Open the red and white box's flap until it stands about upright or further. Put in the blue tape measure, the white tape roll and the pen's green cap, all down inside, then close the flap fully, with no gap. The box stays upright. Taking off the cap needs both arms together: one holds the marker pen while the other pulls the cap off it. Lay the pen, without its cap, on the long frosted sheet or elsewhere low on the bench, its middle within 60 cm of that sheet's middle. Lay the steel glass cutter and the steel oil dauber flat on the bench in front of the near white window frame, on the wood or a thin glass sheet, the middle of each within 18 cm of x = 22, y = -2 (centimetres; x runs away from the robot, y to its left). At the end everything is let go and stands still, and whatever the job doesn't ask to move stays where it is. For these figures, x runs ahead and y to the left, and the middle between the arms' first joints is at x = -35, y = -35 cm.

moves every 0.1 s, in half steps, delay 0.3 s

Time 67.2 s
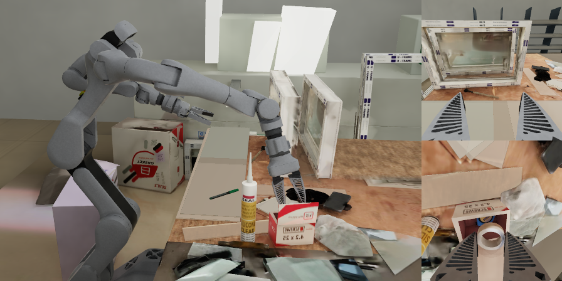C520 R573680580527591468596475510058e467581597 L506655759593535490489500401119e344603778

hold
hold
hold
hold
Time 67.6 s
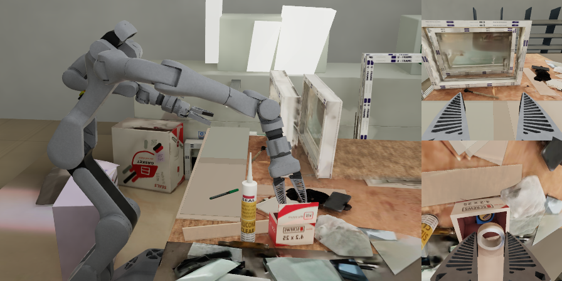C520 R574680578527591469596475510058e468582597 L506655759593535490489500401119e344603778

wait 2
R497508506
R493518513500494500490
R493522507
R491522495
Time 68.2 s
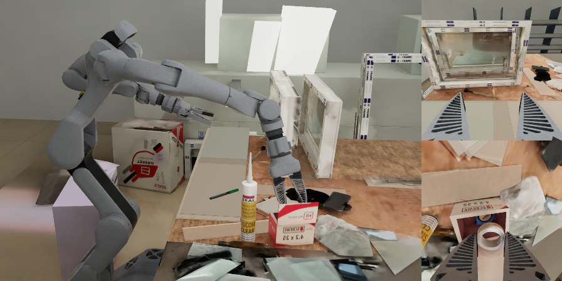C520 R574680579527591469596475510058e468582597 L506655759593535490489500401119e344603778

R491524493
R493524491
R493524491
R493526495498500504490
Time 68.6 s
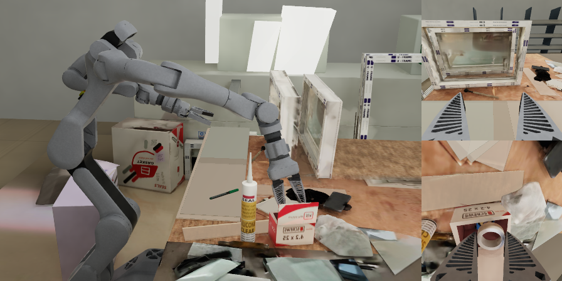C520 R574683581528591470596474512058e467583597 L506655759593535490489500401119e344603778

R495526494
R496526498498500504490
R498524500500502504490
R498524502500500504490
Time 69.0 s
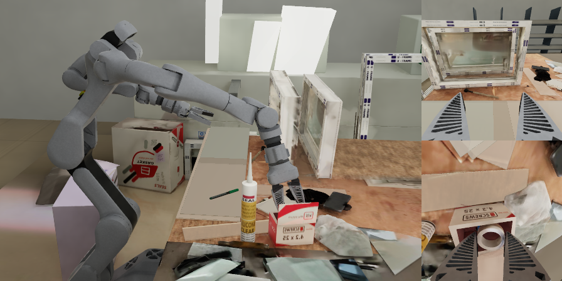C520 R573687580527591470596475512058e468585598 L506655759593535490489500401119e344603778

R498522502
R498518504500500504490
R500514504
R498510504
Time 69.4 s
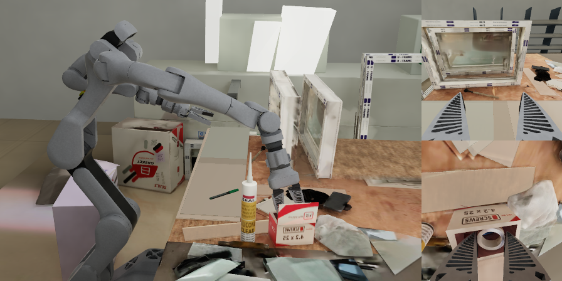C520 R573692580525592469597477513058e469588600 L506655759593535490489500401119e344603778

R496510502
R498510502
R500512504
R500512504
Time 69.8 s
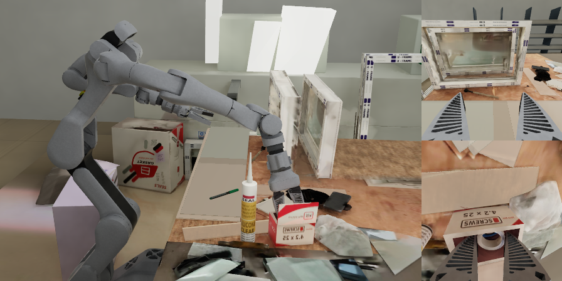C520 R574694580524592469597479513058e470590602 L506655759593535490489500401119e344603778

R500510504
R498504502
hold
hold
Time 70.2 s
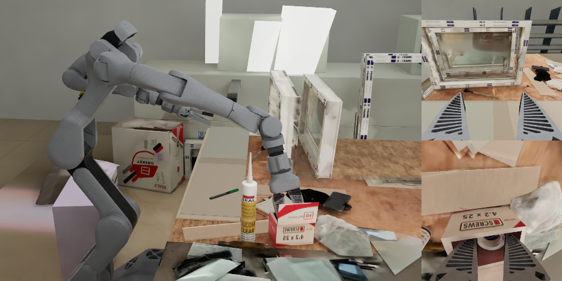C520 R574696580524592469597479513058e471591603 L506655759593535490489500401119e344603778

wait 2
R500500500502502500514
R500500500500502500508
R500500500500500500505
hold
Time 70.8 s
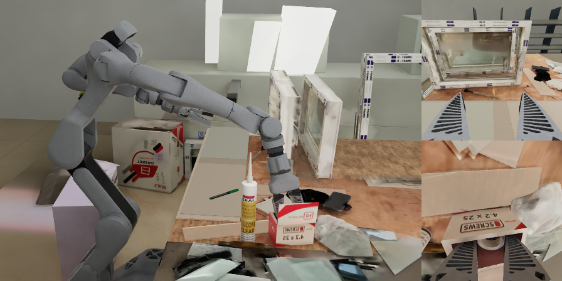C520 R574696580524592469597479512059e471591603 L506655759593535490489500401119e344603778

hold
hold
R494476499
R490452499
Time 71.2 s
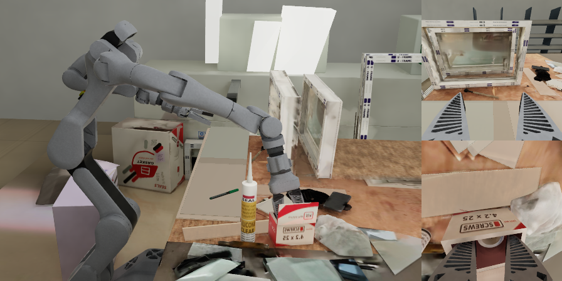C520 R574696581524592470597479512066e471591603 L506655759593535490489500401119e344603778

R491432493
R493424491
R491430507504506498500
R488440523510512495500
R483466548519518494500
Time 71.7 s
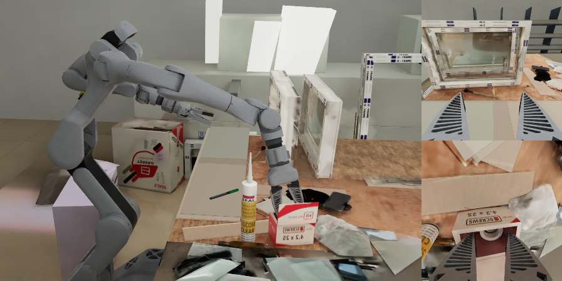C520 R572687582524593471597479512066e469585599 L506655759593535490489500401119e344603778

R480486560523520493500
R475500561526522495500
R473504561526524495500
R468514558526524497500
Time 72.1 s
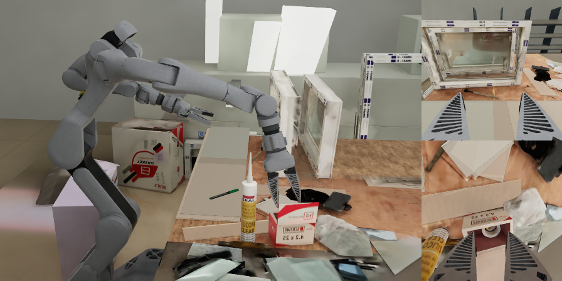C520 R569679587524594475597476504066e466580595 L506655759593535490489500401119e344603778

R462524555526524499500
R457532549526524499500
R454536543526524501500
R450542540525524503500
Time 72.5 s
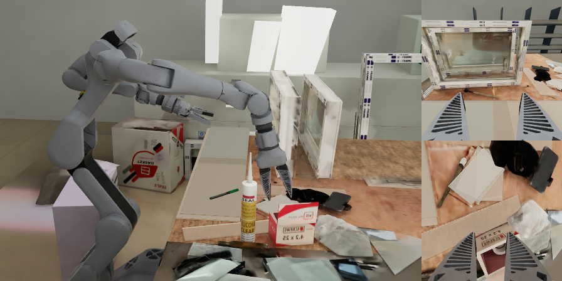C520 R564679602524597491595475482066e462581591 L506655759593535490489500401119e344603778

R450542538525522503500e464540480
R448544540525522503500e462542482
R443554534525524505500
R462536518515514504500
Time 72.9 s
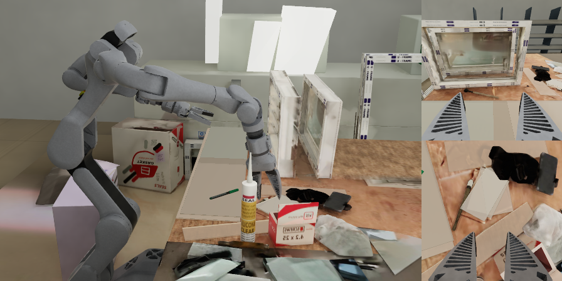C520 R556685613524597506590479462066e456585588 L506655759593535490489500401119e344603778

R470526515511512505500
R472522523515512504500
R470526521513512505500
R479520514508508503500
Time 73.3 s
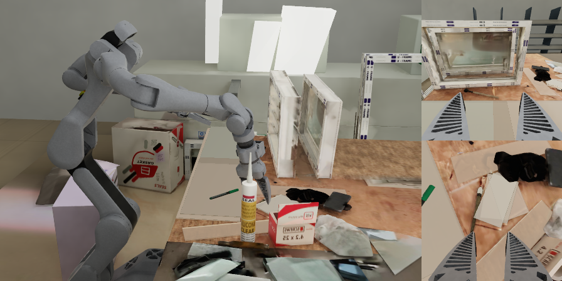C520 R549691619524596516586487450066e450590585 L506655759593535490489500401119e344603778

R483514514508508501500
R485512512508508501500
R485512510506506503500
R489510509504504502500
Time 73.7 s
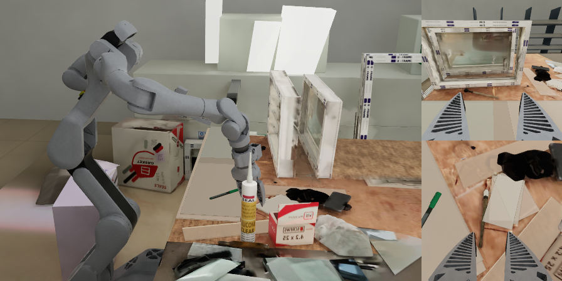C520 R544695623523595522582494443066e448593584 L506655759593535490489500401119e344603778

R493508507504504502500
R491508507504504502500
R495506507504504502500
R495506507
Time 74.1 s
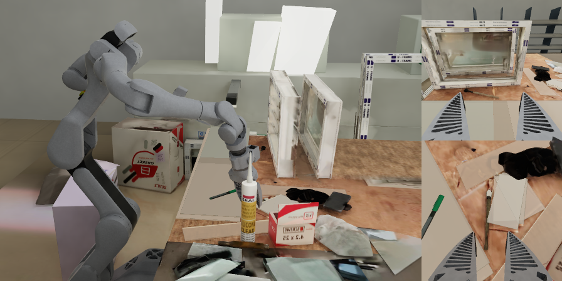C520 R542697625523594525579497439066e446594583 L506655759593535490489500401119e344603778

R494504505504502500500
R496502504
hold
R502500504
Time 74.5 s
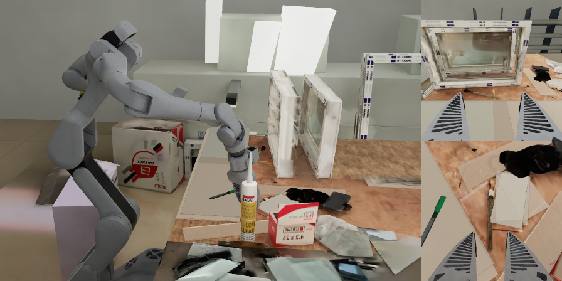C520 R541698626523594527578499438066e445595583 L506655759593535490489500401119e344603778

R502498504
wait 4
R500500500500500500492
R500500500500500500492
R500500500500500500484
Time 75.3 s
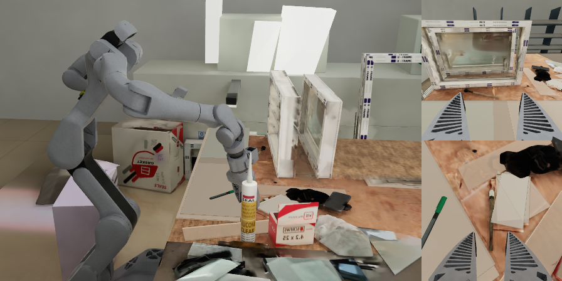C520 R540698627523593528578500437066e444595583 L506655759593535490489500401119e344603778

R500500500500500500484
R500500500500500500484
R500500500500500500484
R500500500500500500484
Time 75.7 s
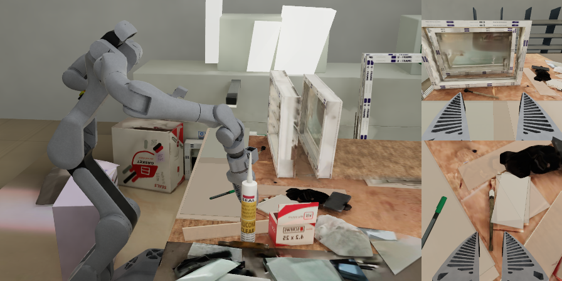C520 R540698627523593528578500437046e444595583 L506655759593535490489500401119e344603778

R500500500500500500491
hold
hold
hold
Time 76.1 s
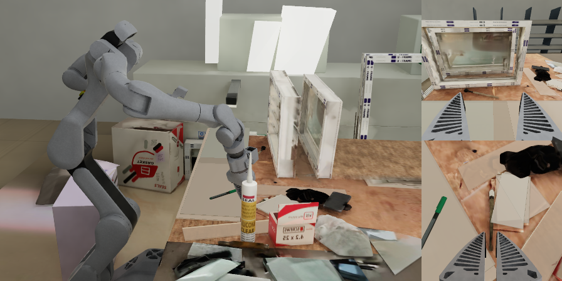C520 R540698627523593528578500437021e444595583 L506655759593535490489500401119e344603778

hold
R500504502
R500508502
R500510502
R502512502500502500500
R502512502
R502512502
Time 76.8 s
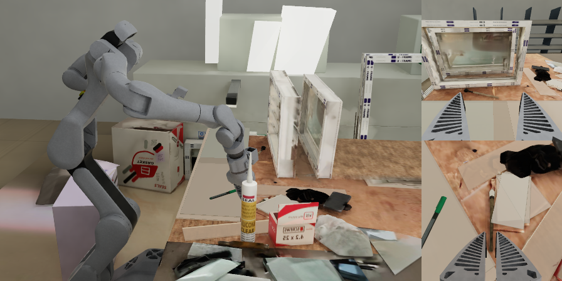C520 R541699627523593528578499437020e444595583 L506655759593535490489500401119e344603778

R502508502
R502508504
R502510504
R502510504
